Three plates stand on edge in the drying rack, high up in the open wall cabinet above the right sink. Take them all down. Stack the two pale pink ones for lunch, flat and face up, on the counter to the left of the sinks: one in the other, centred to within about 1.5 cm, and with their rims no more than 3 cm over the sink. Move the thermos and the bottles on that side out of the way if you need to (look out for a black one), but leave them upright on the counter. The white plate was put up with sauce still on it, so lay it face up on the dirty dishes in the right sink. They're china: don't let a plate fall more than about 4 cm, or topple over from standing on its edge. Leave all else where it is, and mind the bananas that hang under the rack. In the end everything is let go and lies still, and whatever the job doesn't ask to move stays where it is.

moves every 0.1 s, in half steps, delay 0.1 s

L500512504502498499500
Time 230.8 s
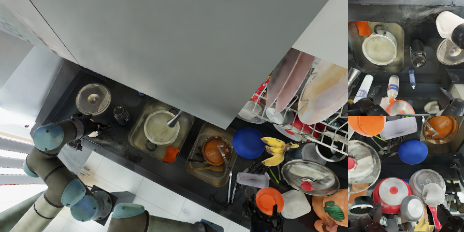C573 R587742242535555575410499543087 L422738320521588543409501542088

L500524509506494499500
L500556522514488497500
L502578530519482497500
L500606540524476495500
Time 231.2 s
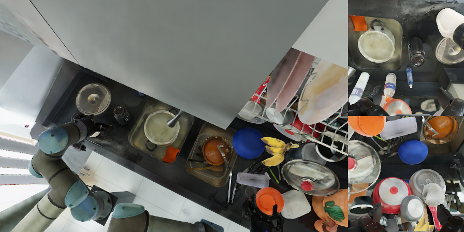C573 R587742242535555575410499543087 L422749324518583553406499534088

L501614544526474494500
L498622546528472493500
L500622545529472495500
L500620545529472495500
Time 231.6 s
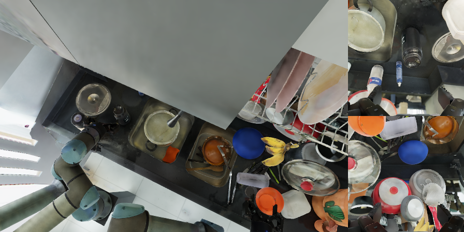C573 R587742242535555575410499543087 L422769331511573567402498519088

L501618544527474496500
L500604540524476495500
L499594534521480497500
L501566524514486497500
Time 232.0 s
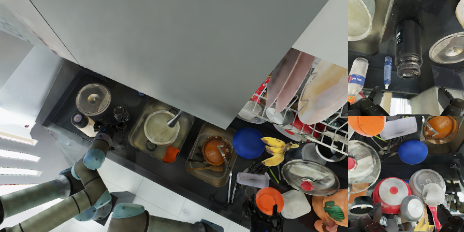C573 R587742242535555575410499543087 L422790339501560580400499502088

L499548516510490497500
L501520506506494499500
L499510503
hold
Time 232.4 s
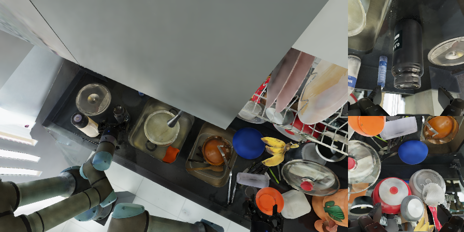C573 R587742242535555575410499543087 L422794341499557582400500498088

hold
hold
hold
L500502504
L500506509
